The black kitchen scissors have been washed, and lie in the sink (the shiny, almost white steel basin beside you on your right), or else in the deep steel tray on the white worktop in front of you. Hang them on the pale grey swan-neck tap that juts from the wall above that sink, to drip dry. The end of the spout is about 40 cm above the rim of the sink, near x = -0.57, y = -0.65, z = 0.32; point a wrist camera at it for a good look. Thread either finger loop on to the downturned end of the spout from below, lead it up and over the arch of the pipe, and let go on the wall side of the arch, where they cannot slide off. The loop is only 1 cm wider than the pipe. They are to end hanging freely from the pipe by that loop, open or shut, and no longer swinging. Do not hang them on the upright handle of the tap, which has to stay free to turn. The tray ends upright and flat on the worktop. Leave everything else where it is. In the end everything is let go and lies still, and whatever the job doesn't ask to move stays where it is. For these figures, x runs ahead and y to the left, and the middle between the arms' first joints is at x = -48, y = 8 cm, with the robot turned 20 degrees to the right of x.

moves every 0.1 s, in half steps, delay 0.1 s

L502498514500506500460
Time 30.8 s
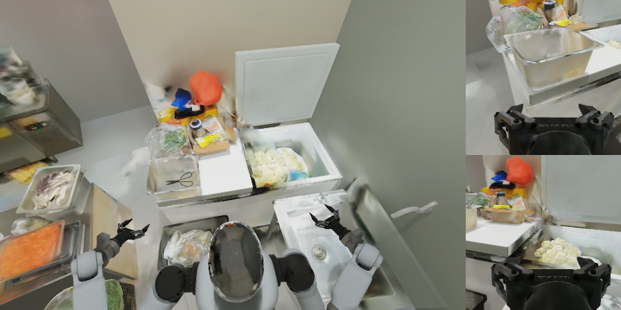C551 R609755367457526586589500545102e590768237 L379754347525556579596499471102e393722208

L507494527500512500460
L513490548500520502460e435448543
L513488562500524504469e419434560
L515486582497530506481
L518482594497534506491
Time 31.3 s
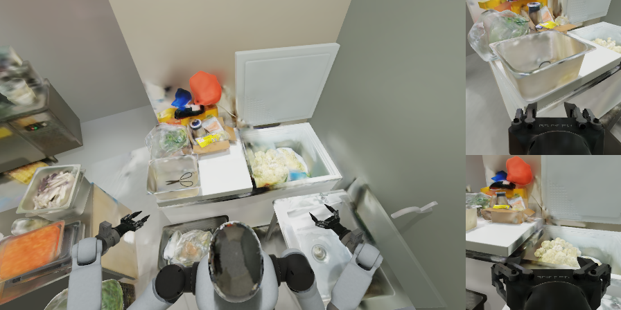C551 R609755367457526586589500545102e590768237 L382751358536557574590500456048e381715218

L519478605495536508500
L517480602495532510500e424460643
L519480605495530511500e440464648
L519484603491530513500
L519490607490526517500
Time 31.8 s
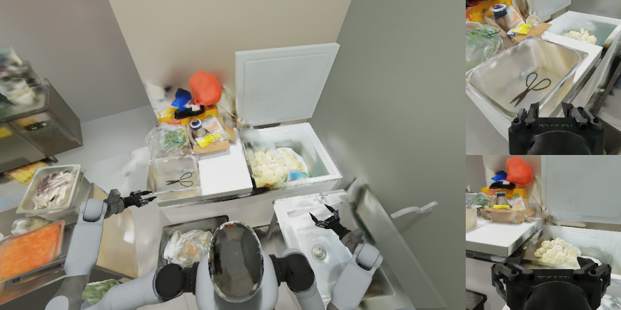C551 R609755367457526586589500545102e590768237 L390746386553566554569504428043e362705257

L516496608490524519500
L519512605490522521500
L518520609489518523500
L519534599489518529500
L520546593489520531500
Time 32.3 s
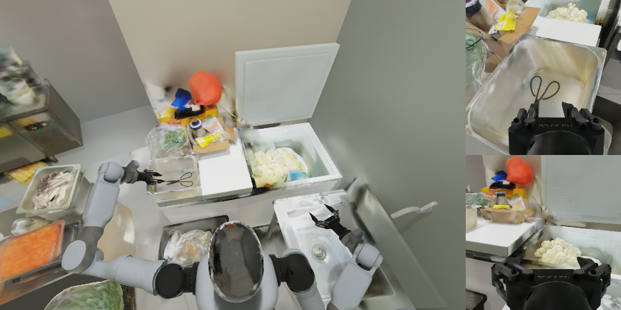C551 R609755367457526586589500545102e590768237 L395750411547580538553509416043e361700294

L516558574484524534500
L510564559480526538500e568452630
L504558539478524536500e569450608
L496550522478520532500
L489542511483516526500
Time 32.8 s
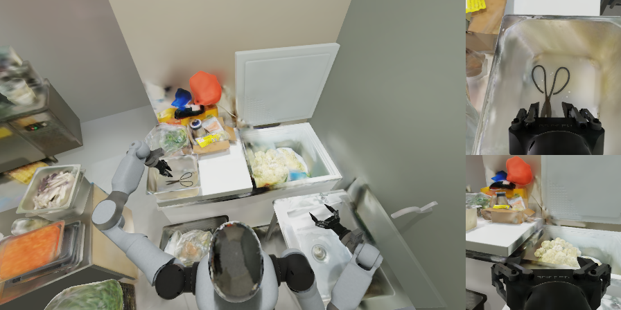C551 R609755367457526586589500545102e590768237 L400764426525596515528507404043e375692325

L493536507485512523500
L496528502488508519500e544478541
L500522502491506513500e537474532
L494508501495504508500
L494502501
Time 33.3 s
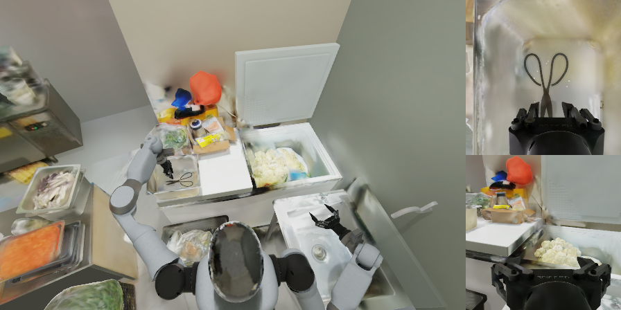C551 R609755367457526586589500545102e590768237 L399772427510599502518500402043e386687337

hold
hold
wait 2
L506508503500500502500
L510520505500498504500
L515538508499498508500
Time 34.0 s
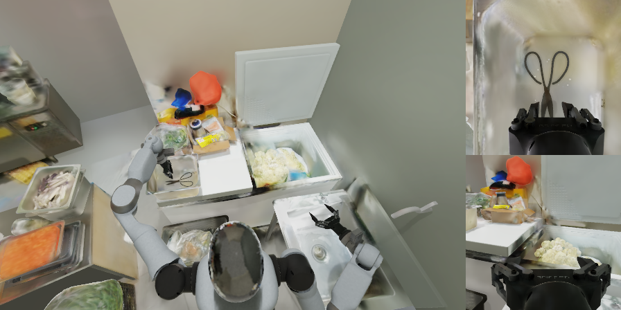C551 R609755367457526586589500545102e590768237 L399773428508600502519500402043e388687339

L515552508497500510500e528500523
L515558506497502510500e531500526
L506556505497500512500
L502544502497498508500
L502536500
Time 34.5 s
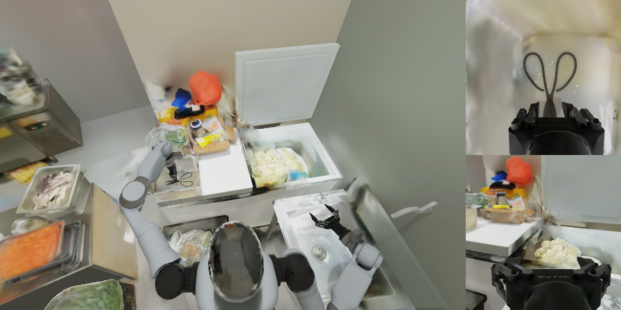C551 R609755367457526586589500545102e590768237 L402785429501600500519500402043e392689343

L496528502
L496528500
L500522500e508496505
L502516500e510490505
L498510502
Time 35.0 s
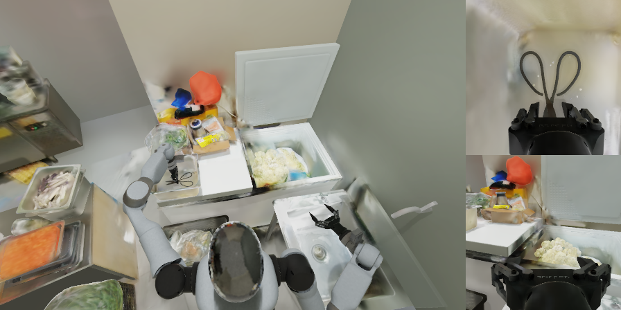C551 R609755367457526586589500545102e590768237 L402792429500600499520499402043e394691345

L498508502
L500506500
L502508498
L502506500
L500504498
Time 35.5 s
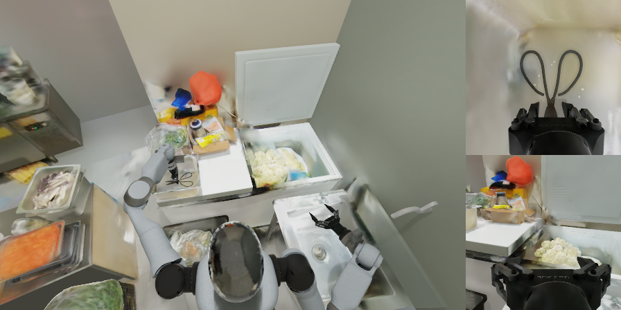C551 R609755367457526586589500545102e590768237 L402793429500600500520500402043e395690345

hold
hold
L500502500500500500460
L500502500500500500460
L500502500500500500470
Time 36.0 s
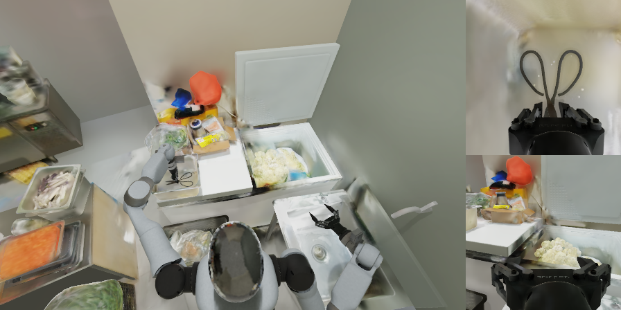C551 R609755367457526586589500545102e590768237 L402793429500600500520500402022e395690345

L500502500500500500489
L500500500500500500490
L500500500500500500490
L500500500500500500490
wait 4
R496500500502498500460 L502486500501498492490
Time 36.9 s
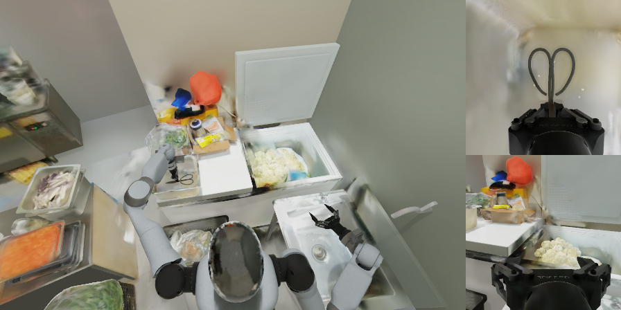C551 R609755367457526586589500545102e590768236 L402793429500600500520500402011e394690345

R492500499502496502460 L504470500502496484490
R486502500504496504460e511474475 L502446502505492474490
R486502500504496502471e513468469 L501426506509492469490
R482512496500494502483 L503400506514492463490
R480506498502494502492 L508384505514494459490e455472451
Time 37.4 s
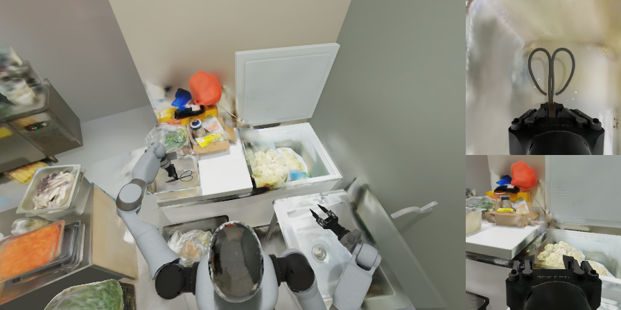C551 R606754367454523586588500548049e591765233 L404782429520598504524499403011e388689339

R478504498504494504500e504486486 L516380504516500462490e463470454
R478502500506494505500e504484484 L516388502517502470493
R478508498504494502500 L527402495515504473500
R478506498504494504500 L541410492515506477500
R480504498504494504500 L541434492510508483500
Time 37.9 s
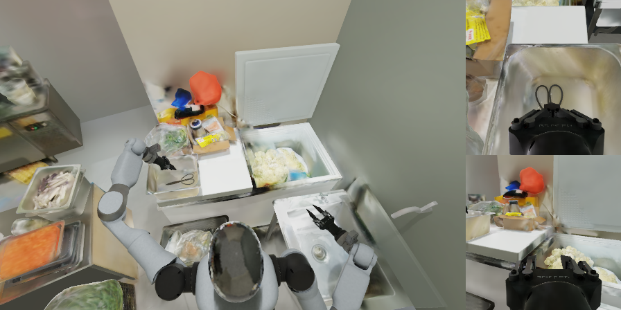C551 R600755367448518584585500552045e591763231 L409755429548586516524505403000e379684329

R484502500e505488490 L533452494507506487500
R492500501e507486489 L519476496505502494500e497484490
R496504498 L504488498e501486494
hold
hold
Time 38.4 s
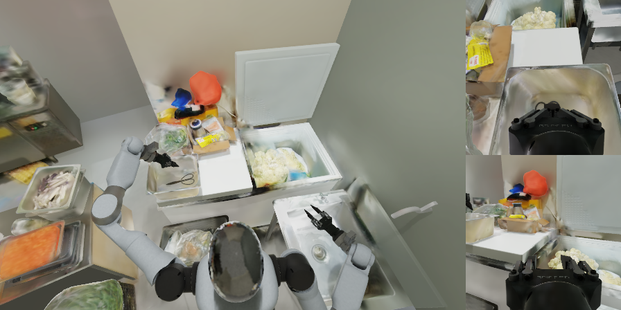C551 R598755367447516583584500554045e591761230 L415747428555582519521508403000e377681325

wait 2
L494510501497500506538
L488518501495500511538
L484532502490498519530
L477540504489496525511
L472552503486494535500
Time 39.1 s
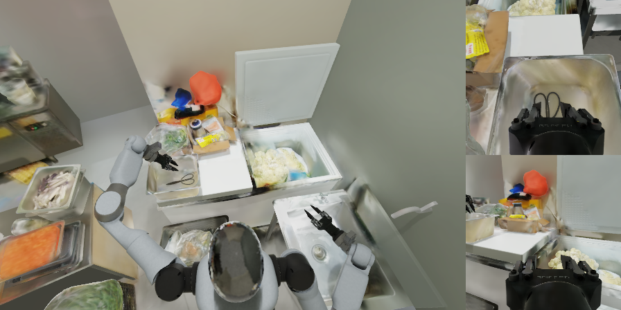C551 R598755367447516583584500554045e591761230 L412752428546588515521505402036e380680328

L466562502484494540500e550470542
L472558503486496539500e554472544
L472550501488496535500
L478542500491496527500
L490538501491498523500
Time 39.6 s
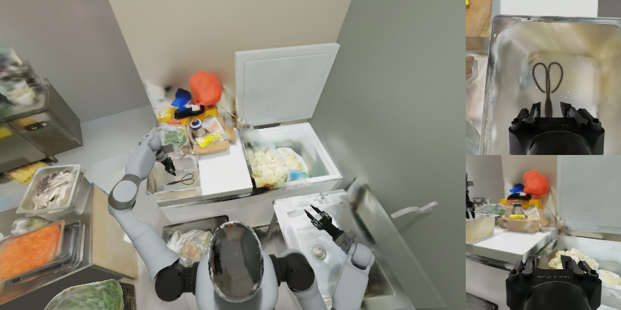C551 R598755367447516583584500554045e591761230 L404767428513599504525501403037e391675338

L494530501494500517500
L500522502496500514500
L498510500497498508500e521488510
L502504498e515488508
L498498502
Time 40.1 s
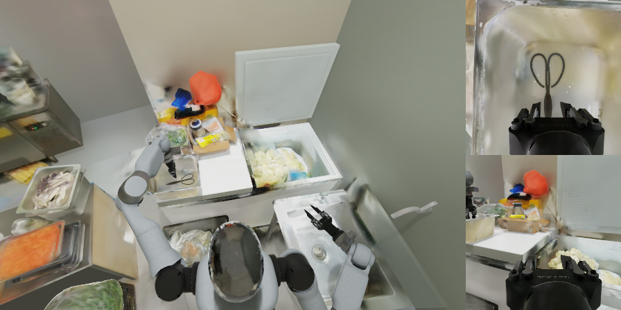C551 R598755367447516583584500554045e591761230 L404772428503600500525499403037e396675342

L498498504
hold
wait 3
L502516502
L502532502
L502560498500500502500
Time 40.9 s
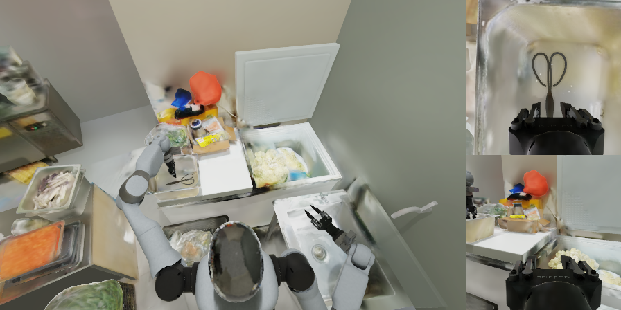C551 R598755367447516583584500554045e591761230 L403775428502600500526500403037e397676343

L504576498500498504500
L505568494
L504550496
L504532500
L504526500e509508509
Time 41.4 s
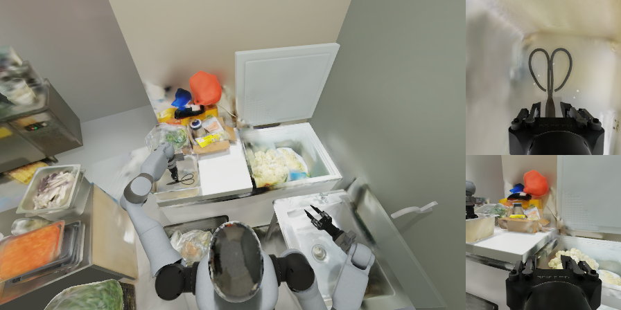C551 R598755367447516583584500554045e591761230 L403789428500600500527500404037e398681345

L504520500e511504507
L498516500
L496512500
L500510500
L500508500
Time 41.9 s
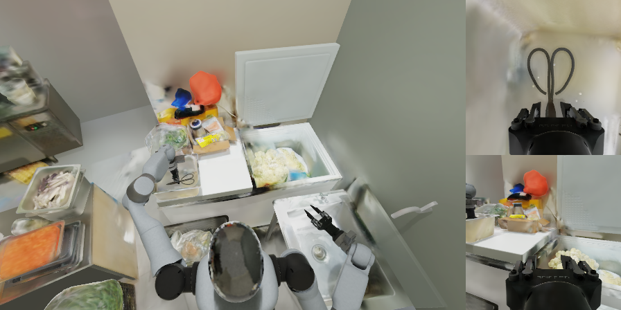C551 R598755367447516583584500554045e591761230 L403793429500600500526500404037e399682346

L500506498
L500504498
hold
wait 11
L500502498500500500463
L500502498500500500463
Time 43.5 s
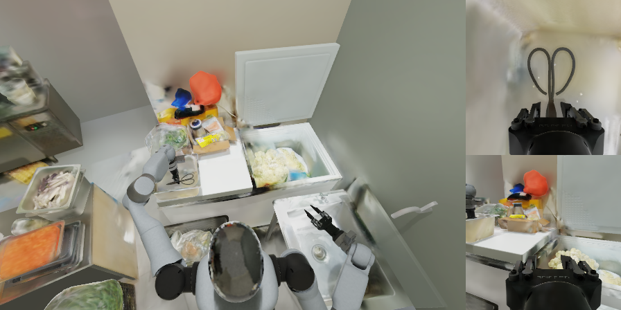C551 R598755367447516583584500554045e591761230 L404793429500600501526500404032e399683346

L500502498498500500474
L498500500498498500490
L500500500500500502490
L502500500500500502490
hold
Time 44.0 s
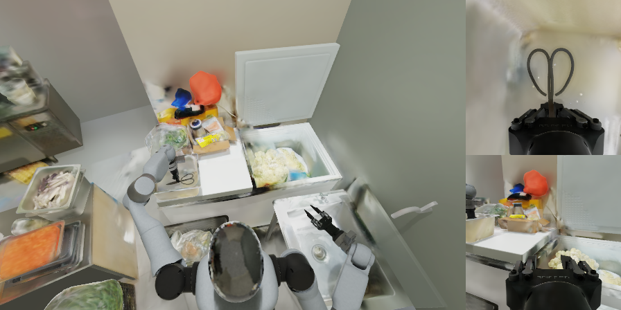C551 R598755367447516583584500554045e591761230 L404793429500600500527500404011e399683346

hold
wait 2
L500492500
L500484500
L498472500
L500462504
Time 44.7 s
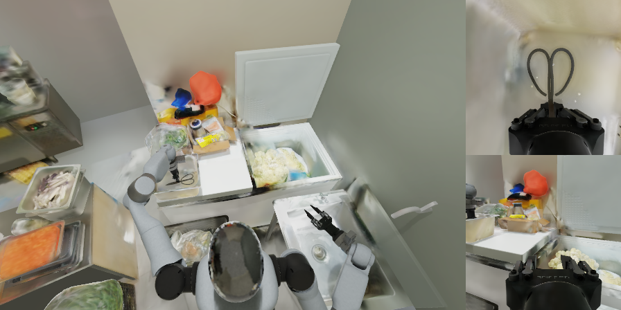C551 R598755367447516583584500554045e591761230 L404792428500600499527499404011e399682346

L498466504
L496472504
L496482502
L496490504
L498494502
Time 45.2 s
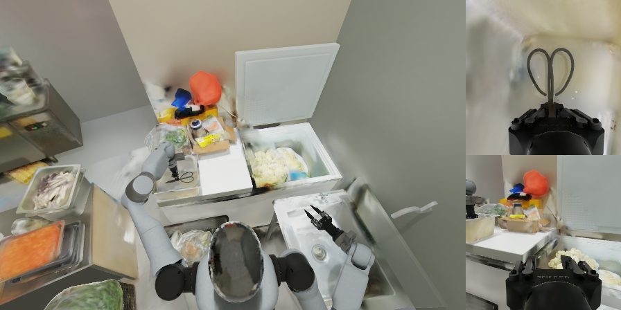C551 R598755367447516583584500554045e591761230 L404786428500600499526500404011e399679346

L498496502
L496496502
L496494502
L498494502
hold
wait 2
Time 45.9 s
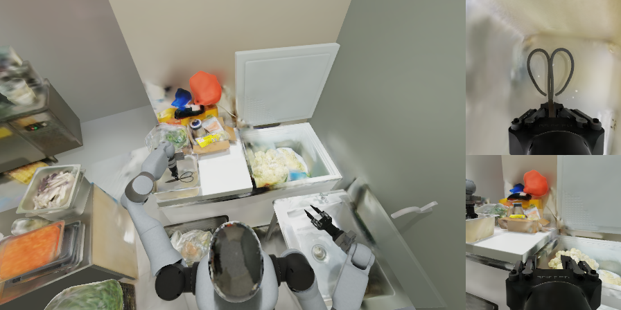C551 R598755367447516583584500554045e591761230 L404786428500600500527500404011e398679345

R494500499502498500500 L502488500501500490490
R490500499502496502500 L502474500502498482490
R488502499 L498452504507496473490
R490502501504498502500 L502436504510496465490
R486502498504498502500e503488490 L502410504515498457490
R482502498504496504500e505486489 L506390503517500454490
